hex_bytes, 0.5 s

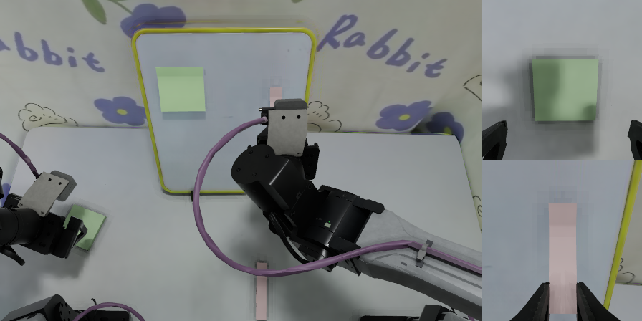R 59 503 265, -2 40 92, 100 -3 3, 18. L -343 643 136, 9 97 23, 94 -1 -34, 89. Camera 728, 0 92 38, 100 0 0

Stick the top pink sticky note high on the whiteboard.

84980A84C80285C7F6D13800800800800800800000
